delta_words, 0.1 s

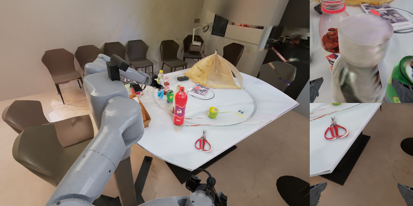R 224 626 318, 47 60 65, 80 3 -60, 82. L 56 664 1229, 66 57 49, 60 -1 -80, 81. Camera 795, 0 57 82, 100 0 0

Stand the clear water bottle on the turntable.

L left 10 up 9 near 6 tipleft 1 open 1
